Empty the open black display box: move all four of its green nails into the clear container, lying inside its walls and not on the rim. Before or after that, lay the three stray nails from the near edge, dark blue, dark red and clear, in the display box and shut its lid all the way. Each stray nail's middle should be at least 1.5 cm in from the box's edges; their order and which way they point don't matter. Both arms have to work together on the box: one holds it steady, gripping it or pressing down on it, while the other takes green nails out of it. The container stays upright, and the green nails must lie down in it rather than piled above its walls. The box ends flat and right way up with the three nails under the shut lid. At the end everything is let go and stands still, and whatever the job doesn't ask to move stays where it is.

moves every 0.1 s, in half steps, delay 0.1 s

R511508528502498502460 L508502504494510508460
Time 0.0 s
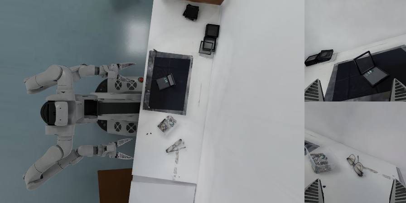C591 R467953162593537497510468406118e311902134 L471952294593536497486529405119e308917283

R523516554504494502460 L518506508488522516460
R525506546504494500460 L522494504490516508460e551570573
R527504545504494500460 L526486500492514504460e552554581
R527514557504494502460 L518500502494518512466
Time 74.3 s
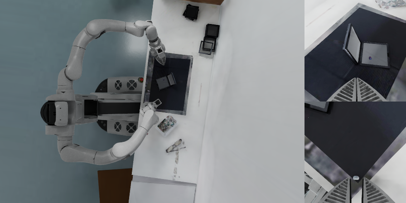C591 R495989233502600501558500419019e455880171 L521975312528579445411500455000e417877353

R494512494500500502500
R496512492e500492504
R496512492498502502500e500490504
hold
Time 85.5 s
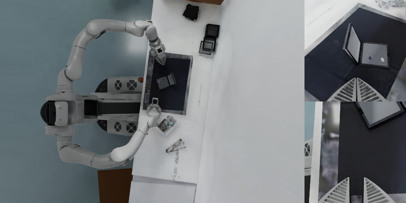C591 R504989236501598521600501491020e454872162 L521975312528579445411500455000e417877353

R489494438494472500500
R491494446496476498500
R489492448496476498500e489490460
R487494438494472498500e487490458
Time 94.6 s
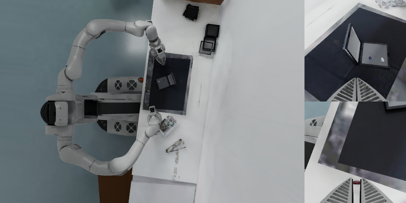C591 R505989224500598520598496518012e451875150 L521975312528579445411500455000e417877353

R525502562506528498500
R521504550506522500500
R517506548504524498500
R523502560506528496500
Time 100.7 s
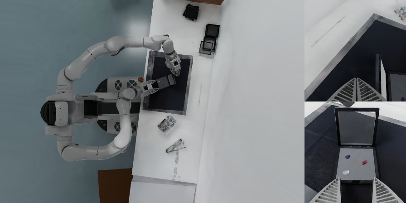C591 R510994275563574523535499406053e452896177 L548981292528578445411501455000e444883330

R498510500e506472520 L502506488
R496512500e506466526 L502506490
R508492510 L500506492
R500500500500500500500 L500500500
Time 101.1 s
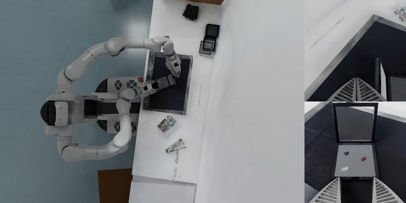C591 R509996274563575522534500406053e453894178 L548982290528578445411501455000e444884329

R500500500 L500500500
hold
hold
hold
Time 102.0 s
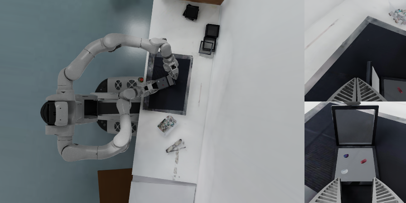C591 R509996274562575522534500406053e453894178 L543981286529578445411501455000e438883336

Re506460522 L450494493
L448496491
L450494489
L448502489
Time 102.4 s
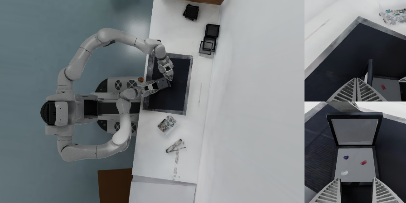C591 R510996274562575522534500406053e454889180 L534979284528579445411501455000e431882344

Re502472520 L450508489
R478490486500492498500e508448500 L450516487
R458478475500482498500 L450520485
R455462465500478498500 L456524485e472516515
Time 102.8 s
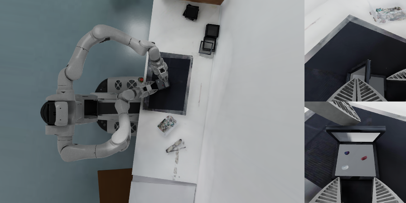C591 R505996272561575525537500407053e454884180 L524981281528579445411501455000e424881348

R465452455500478498500 L464526487e478518510
R471450457500480498500 L460538489
R475448456500480498500e495416448 L468536489
R473446457500478498500e489414446 L472534489
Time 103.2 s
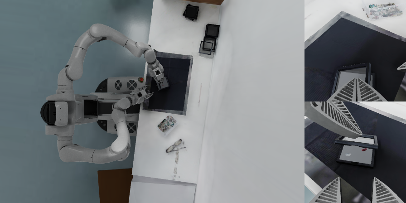C591 R496988265556575534552500414053e455871169 L518985278528579445411501455000e420884351

R477444458502480498500 L474534486
R479448458500482498500 L478530486
R477452458500482498500 L482528486
R490468474500488498500 L490520490
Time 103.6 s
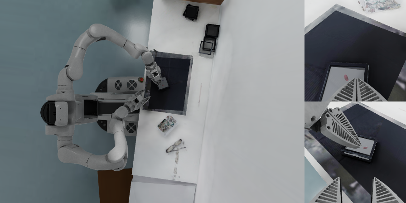C591 R490979258551575542564500423053e452858159 L514991276528579446411501455000e419885351

R502486488 L494510494
R504496496 L498504496
R500500496 L500502496
R500500496 L500470498
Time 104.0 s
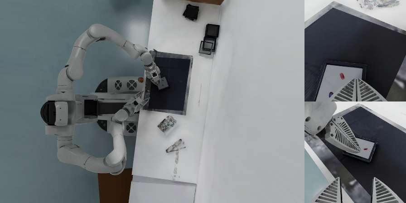C591 R489976256550574544566500425053e450854155 L513994275528579445411500455000e418886351

R502500496 L498440500
L500448504e484490508
L490452514498500500540e474488512
L466460523500500504540
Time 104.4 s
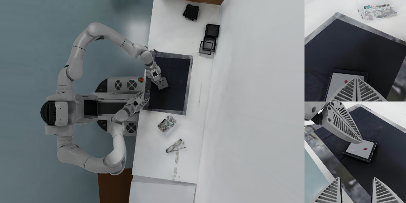C591 R489976256550574544567499425053e450853155 L513984276529578445411501455006e416883353

L471448529500500502536
L484458522500500500513
L486464520500500500506
L484466516
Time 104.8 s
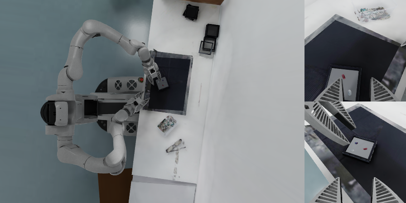C591 R489976255550574544566499425053e450853155 L508976280528578444411500455047e410878355

L486468518
L486474516
L488478512
L492482508e484498504
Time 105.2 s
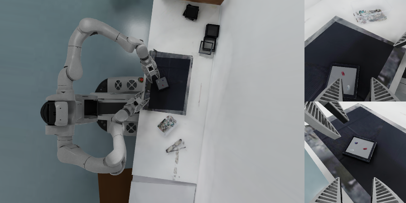C591 R489976255550574544566499425053e450853155 L506970283527579445411500455047e407875356

L494484506e486502502
L482508506
L486504506
L492494506
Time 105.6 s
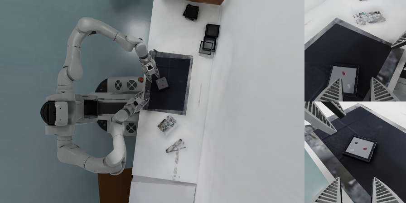C591 R489976255550574544566499425053e450853155 L505968284528578444411500455047e405874357

L492492504
L494492502
L496494500
L498496498
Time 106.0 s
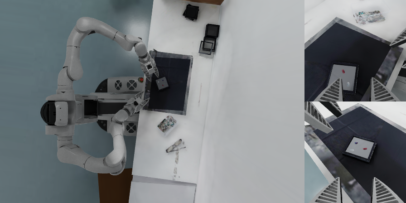C591 R489976255550574544566499425053e450853155 L504967285528579445411500455047e404873357

L498496498
L498496498
hold
hold
hold
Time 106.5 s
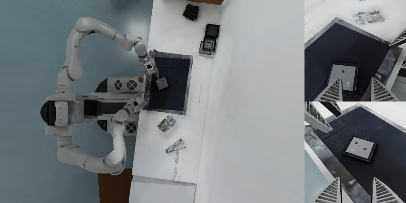C591 R489976255550574544566499425053e450853155 L504966285528579445411500455047e403873357

hold
hold
hold
hold
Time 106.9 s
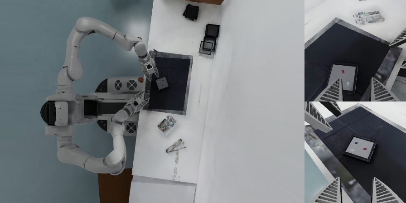C591 R489976255550574544566499425053e450853155 L504966285528579445411500455047e403873357

hold
hold
hold
hold
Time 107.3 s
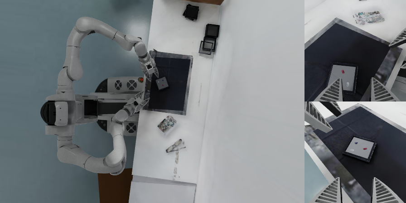C591 R489976255550574544566499425053e450853155 L504966285528578444411500455047e403873357

hold
hold
hold
hold
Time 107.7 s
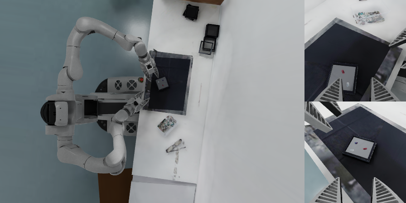C591 R489976255550574544566499425053e450853155 L504966285528578444411500455047e403873357

done
